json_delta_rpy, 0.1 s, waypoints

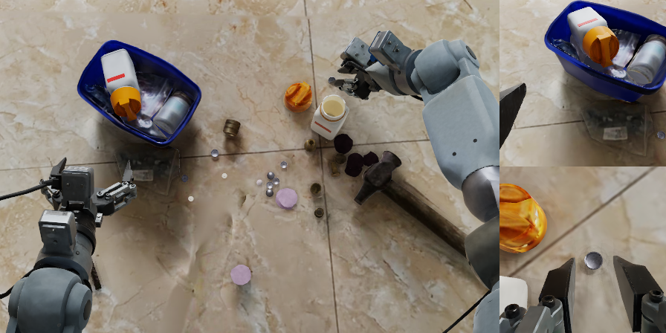R 598 -210 35, 31 44 -84, 81 -58 0, 29. L 417 223 226, 80 -10 -59, -13 -99 0, 101. Camera 128 -2 1329, 23 -2 -97, -8 -100 0

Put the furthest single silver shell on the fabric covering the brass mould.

{"right": {"position": {"x": 2.7, "y": 2.5, "z": -15.4}, "rotation": {"roll": -0.4, "pitch": 0.2, "yaw": 0.4}, "grip": 0.28}}
